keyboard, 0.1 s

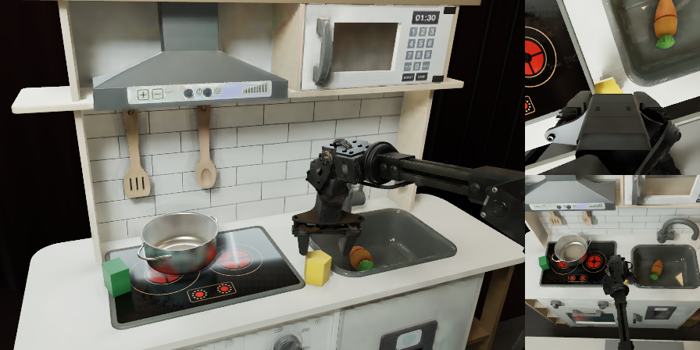R 97 342 553, -1 97 24, 100 0 3, 49. Camera 407, 1 39 92, 100 -2 0

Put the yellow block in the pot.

> a1 f1 s1
